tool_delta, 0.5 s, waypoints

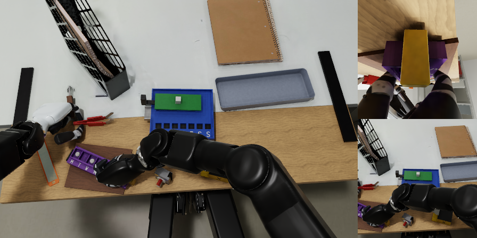R -194 875 256, -66 70 27, -38 0 -93, 50, tips 10 35 210, 15 98 204, -3 54 137, -25 64 135, -47 75 135. L -279 883 400, 63 77 11, -17 0 99, 9, tips 9 62 194, 17 125 183, 25 88 133, 47 95 126, 69 106 120. Camera 891, 0 91 42, 100 0 0

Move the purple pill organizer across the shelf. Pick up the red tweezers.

R473499472499500499450t500500500 L475490468502492495491t500499500i500500500
